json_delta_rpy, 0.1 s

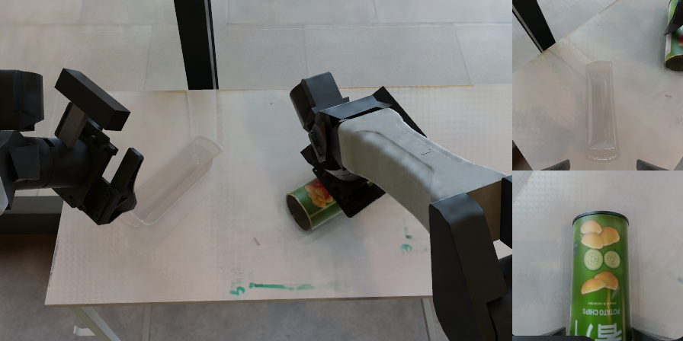R 454 -123 39, 36 -35 -86, -84 -53 -13, 74. L 401 202 133, 48 -46 -75, -68 -73 1, 74. Camera 42 8 763, 52 -1 -85, -1 -100 0

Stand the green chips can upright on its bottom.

{"right": {"position": {"x": -0.2, "y": -0.1, "z": 0.4}}, "left": {"grip": 0.99}}
